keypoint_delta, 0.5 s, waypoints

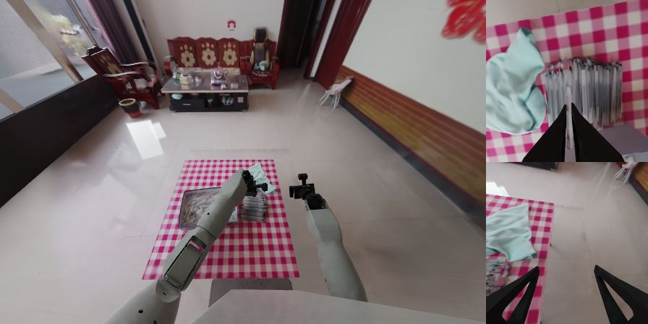R 338 718 429, 5 64 77, 99 -13 4, 89. L 75 794 414, 33 94 -4, -12 0 -99, 8. Base. Camera 880, 0 75 66, 100 0 0

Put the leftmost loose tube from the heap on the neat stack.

R500500500504499500496501500 L494517505501501506499501494 B500500500
